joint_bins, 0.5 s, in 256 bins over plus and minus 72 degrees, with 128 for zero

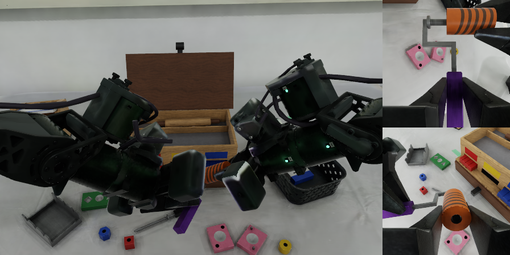R joints 39 82 39 0 -17 -5, 249 -45 183, 34 68 -65, 82 -55 -14, 28. L joints -46 83 39 -4 22 -38, 199 17 170, 15 -72 -68, -35 -68 64, 16. Camera -105 30 561, 78 -4 -62, -5 -100 0

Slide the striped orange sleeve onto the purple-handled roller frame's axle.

130 136 130 134 129 129 51 128 128 128 128 129 129 3
